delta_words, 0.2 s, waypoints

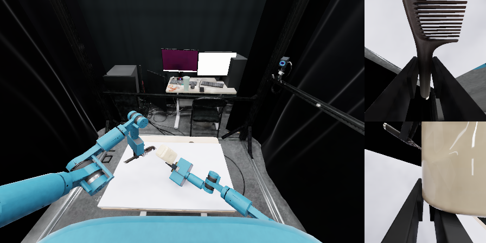R -93 720 487, -79 9 61, 51 -45 73, 6. L -301 671 509, -14 98 -11, 68 1 -73, 18. Base. Camera 834, 0 61 79, 100 0 0

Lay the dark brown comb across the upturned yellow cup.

R down 24 near 15 tipnear 14 cw 5 tipleft 8 close 6 L tipaway 0 close 18 B500500500
